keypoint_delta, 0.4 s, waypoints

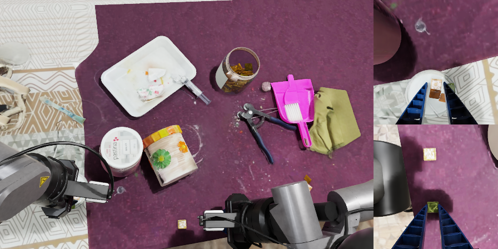R 235 840 20, -26 97 -1, -4 0 100, 18. L -126 838 82, 26 97 -2, -9 0 -100, 27. Camera 859, 16 94 30, 99 -17 0

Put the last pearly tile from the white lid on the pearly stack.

R499505499500500487499500513 L500508499500500507498500495
